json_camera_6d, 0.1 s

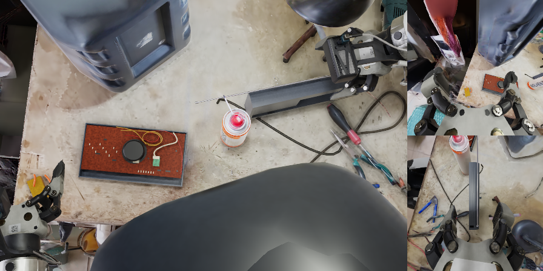R 220 -111 950, -66 27 71, -22 -96 16, 87. L -285 51 818, -17 -89 43, 98 -18 1, 120. Camera 1079, 0 -18 -98
{"right": {"position": [0.220, -0.111, 0.950], "rotation": [-0.723, 0.048, -0.690, -0.220, -0.962, 0.163], "gripper": 0.087}, "left": {"position": [-0.285, 0.051, 0.818], "rotation": [-0.068, -0.424, -0.903, 0.983, -0.184, 0.012], "gripper": 0.120}}

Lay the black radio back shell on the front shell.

{"right": {"position": [0.215, -0.101, 0.969], "rotation": [-0.723, 0.045, -0.689, -0.224, -0.959, 0.172], "gripper": 0.085}, "left": {"position": [-0.285, 0.051, 0.818], "rotation": [-0.068, -0.424, -0.903, 0.983, -0.184, 0.012], "gripper": 0.120}}
